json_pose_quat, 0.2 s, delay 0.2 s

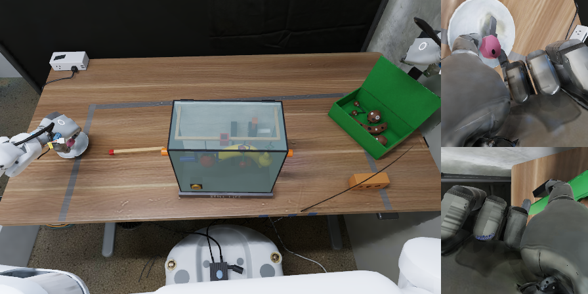R 628 -612 266, 37 -67 -64, -87 -49 1, 34, tips -63 -143 230, -61 -186 230, -28 -145 132, -7 -147 129, 13 -153 122. L 567 512 51, 18 48 -86, 97 -22 8, 28, tips -67 148 218, -68 188 219, -33 152 123, -12 153 120, 8 160 113. Camera 33 31 868, 51 -3 -86, -7 -100 0
{"right": {"position": [0.628, -0.612, 0.266], "rotation": [0.215, 0.784, -0.455, 0.364], "gripper": 0.034, "thumb": [-0.063, -0.143, 0.230], "index": [-0.061, -0.186, 0.230], "middle": [-0.028, -0.145, 0.132], "ring": [-0.007, -0.147, 0.129], "little": [0.013, -0.153, 0.122]}, "left": {"position": [0.567, 0.512, 0.051], "rotation": [0.135, -0.746, -0.610, -0.232], "gripper": 0.028, "thumb": [-0.067, 0.148, 0.218], "index": [-0.068, 0.188, 0.219], "middle": [-0.033, 0.152, 0.123], "ring": [-0.012, 0.153, 0.120], "little": [0.008, 0.160, 0.113]}}

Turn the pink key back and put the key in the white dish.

{"right": {"gripper": 0.036, "index": [-0.061, -0.185, 0.230]}, "left": {"position": [0.569, 0.507, 0.039], "rotation": [0.134, -0.749, -0.606, -0.232], "gripper": 0.000}}
